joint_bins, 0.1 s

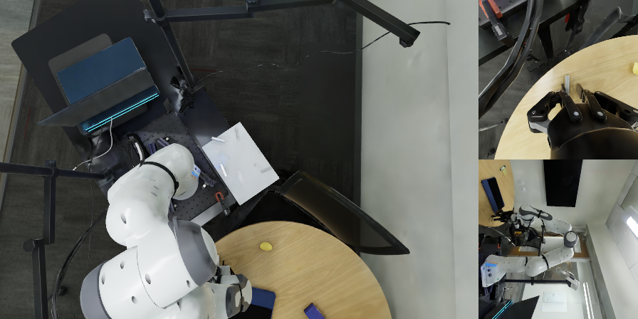R joints 2 23 -12 -143 22 146 0, 369 -63 3, -27 18 -95, 52 85 1, 33. Camera 162 189 1067, -10 6 -99, 57 82 -1

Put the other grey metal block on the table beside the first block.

136 119 133 119 125 130 132 96
